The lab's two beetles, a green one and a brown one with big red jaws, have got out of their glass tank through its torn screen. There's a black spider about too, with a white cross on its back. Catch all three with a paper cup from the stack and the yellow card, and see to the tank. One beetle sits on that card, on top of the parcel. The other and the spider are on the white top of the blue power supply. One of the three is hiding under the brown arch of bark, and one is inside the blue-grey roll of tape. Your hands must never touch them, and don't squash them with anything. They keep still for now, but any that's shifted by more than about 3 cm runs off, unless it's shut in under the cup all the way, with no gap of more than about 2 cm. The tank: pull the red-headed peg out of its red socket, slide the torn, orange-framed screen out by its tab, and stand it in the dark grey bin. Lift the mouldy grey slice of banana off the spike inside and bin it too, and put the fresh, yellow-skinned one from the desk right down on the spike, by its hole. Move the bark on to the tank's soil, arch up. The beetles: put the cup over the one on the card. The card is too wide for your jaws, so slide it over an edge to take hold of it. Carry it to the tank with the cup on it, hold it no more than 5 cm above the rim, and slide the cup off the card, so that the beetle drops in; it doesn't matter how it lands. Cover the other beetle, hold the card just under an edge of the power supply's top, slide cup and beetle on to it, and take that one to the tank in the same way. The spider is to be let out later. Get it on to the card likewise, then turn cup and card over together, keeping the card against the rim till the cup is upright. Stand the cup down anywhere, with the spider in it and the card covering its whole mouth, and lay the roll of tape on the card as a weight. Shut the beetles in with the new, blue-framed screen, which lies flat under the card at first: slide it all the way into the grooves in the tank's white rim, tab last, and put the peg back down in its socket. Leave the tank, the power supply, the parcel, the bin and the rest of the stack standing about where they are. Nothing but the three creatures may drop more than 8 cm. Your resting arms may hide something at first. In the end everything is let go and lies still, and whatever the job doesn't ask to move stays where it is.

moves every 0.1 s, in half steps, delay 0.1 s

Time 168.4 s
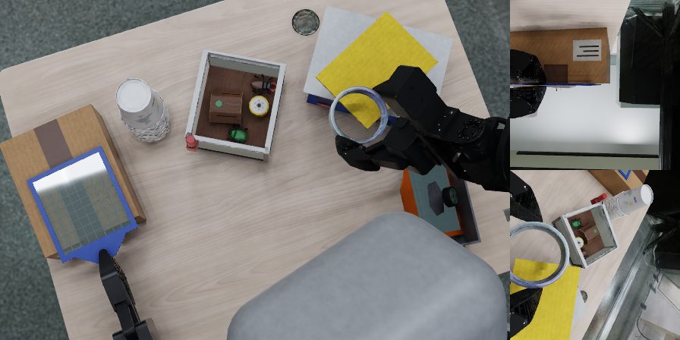C581 R535755313451578538560498580079e630701244 L440787264461499592501400499003e456713162

R538498573497492497490e525454561
R524498548
R522506539499496498490
R519508538494494498490
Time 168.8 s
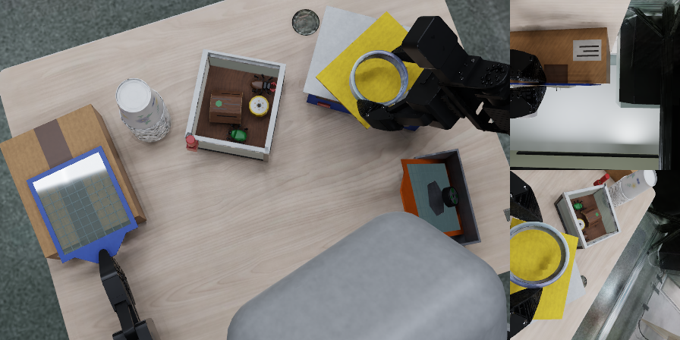C581 R541755324450580533555500584079e634693255 L440787264461499592501400499003e456713162

R528508549497496495490
R517502536
R509512519
R502520509
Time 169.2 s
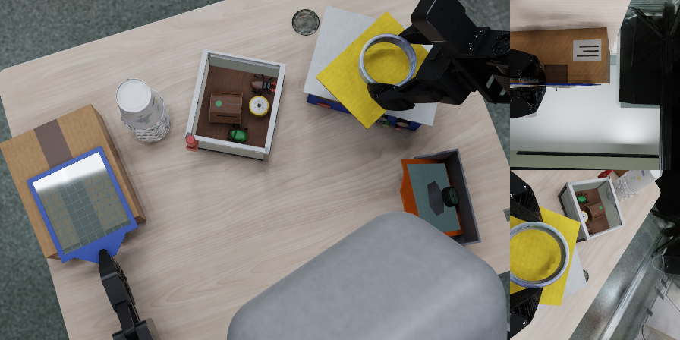C581 R545757332451581531553500585079e635690259 L440787264461499592501400499003e456713162

R502522501
R499516502
R499516502
R500510500
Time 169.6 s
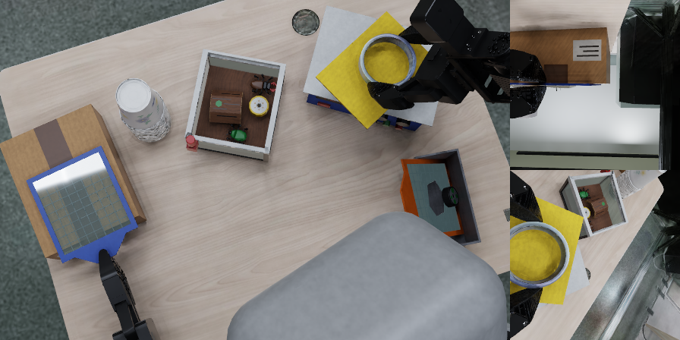C581 R545760332451582531553499585079e634691259 L440787264461499592501400499003e456713162

R498508499
R498512501
R498514499
R498506499
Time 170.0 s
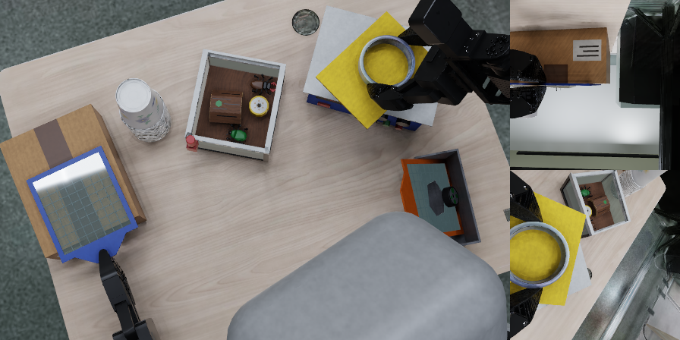C581 R545763333451582531553499585079e634691259 L440787264461499592501400499003e456713162

R498500499
hold
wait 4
R498498501498500499514 L505486491
R498498501498500499513 L509474482
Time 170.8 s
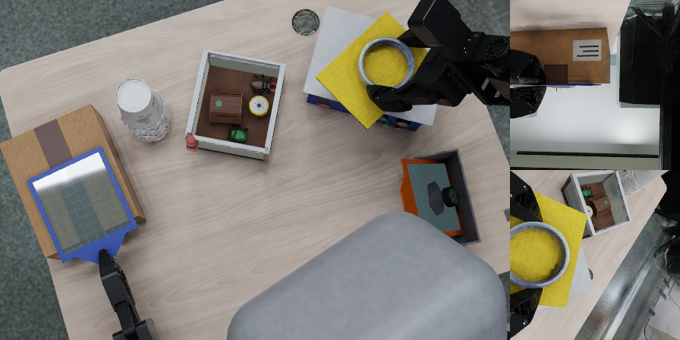C581 R545763332451582531553500585080e634691259 L440787264461500592501400500003e456712161

R498498501500498500511 L531466469502508501498
R501504498500498500505 L549460466504518499498
R504504499 L538472475502514499498
R502484499 L549474495502520501498
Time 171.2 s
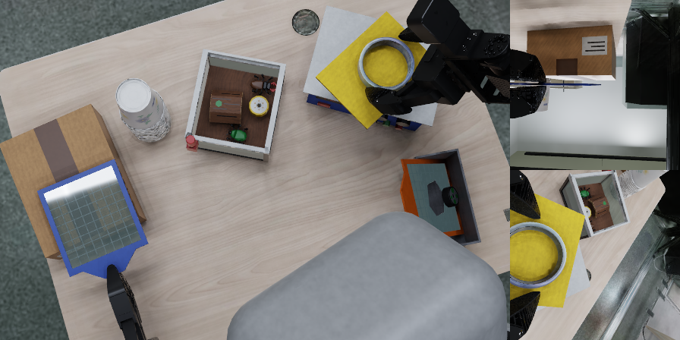C581 R545763333451581531553500585092e634691259 L445783257466501594500400501003e454708156

R502462499 L571470507504530501498
R498458508 L557476505504524499498
R482452505499502504460 L557484503504524499498
R464444496493504509460 L571486505504530499498
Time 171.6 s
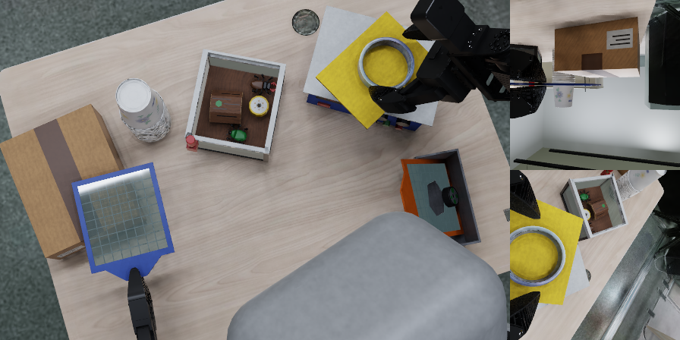C581 R545758331451582529553501585089e634691260 L455780257481501598501400501003e450705154

R459440505497502510460 L562488507502526499498e490496497
R454456502495502509460 L552494506502524499498e496498501
R439462496492504512474 L548498505504522499498
R427460492489504516484 L551502504504524499498
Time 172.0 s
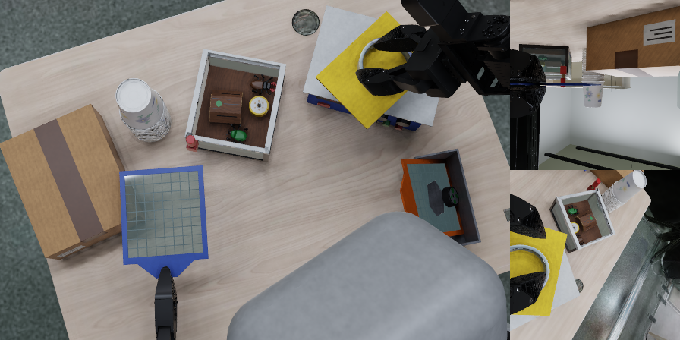C581 R535749329447581525555511583034e627695264 L468781257501501600501400501003e447705154

R452470501493504511494e475508524 L538496506504518499498
R451482499492504508500e476502529 L531504507504518501498
R445498487488502505500 L537514508502520499498
R425498477485500508500 L539520509502522499498
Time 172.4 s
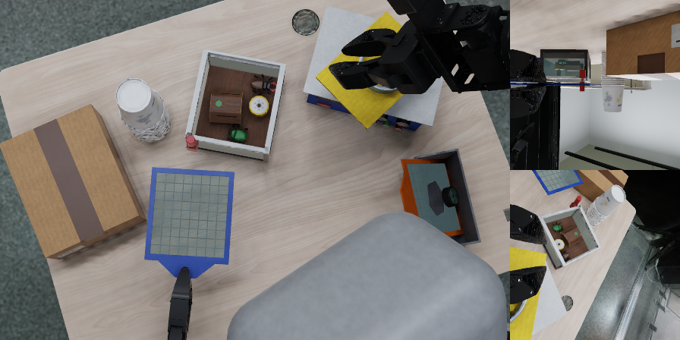C581 R526746327443580521556519580029e620699268 L474783257512501599500400501003e445706157

R449496488490500506500 L529510506504516499498
R449502488491500504500e472500526 L519500515504510499498
R440512484487500503500e469496531 L520496526504506499498
R435520474483498502500 L521496531504506499498
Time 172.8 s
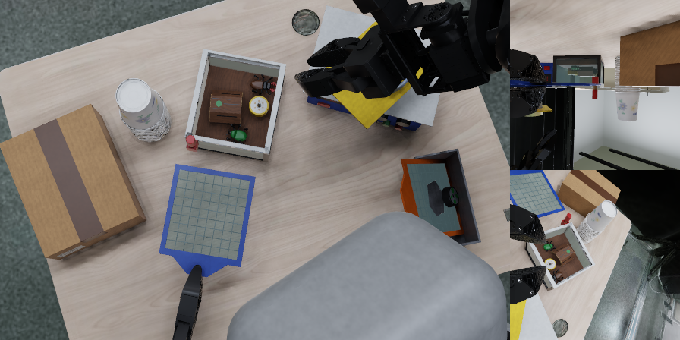C581 R514746323440579514556528578029e611703272 L478787259521502598501400502003e444709161

R452510485489498501500 L517494521504506499498
R453512483492498500500 L509492511
R445520483488500499500e470492527 L509490505
R431524471484500500500e466488532 L509490505
